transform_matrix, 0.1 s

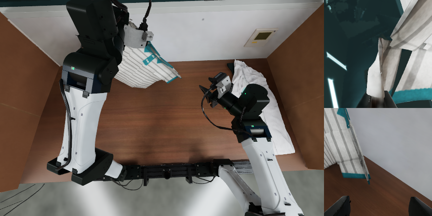R 345 -167 338, 82 51 -25, 57 -79 23, 49. L 463 146 550, 98 5 -18, -18 37 -91, 11. Camera 62 26 804, 37 -1 -93, -4 -100 -1
right matrix: 0.080 0.567 0.820 0.345 0.333 -0.790 0.514 -0.167 0.939 0.232 -0.252 0.338; gripper: 0.049
left matrix: -0.017 -0.183 0.983 0.463 -0.928 0.369 0.053 0.146 -0.372 -0.911 -0.176 0.550; gripper: 0.011

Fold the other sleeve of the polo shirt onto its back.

right matrix: 0.124 0.578 0.807 0.347 0.314 -0.794 0.520 -0.162 0.941 0.188 -0.280 0.318; gripper: 0.050
left matrix: 0.003 -0.137 0.991 0.460 -0.930 0.364 0.053 0.156 -0.368 -0.921 -0.126 0.566; gripper: 0.000
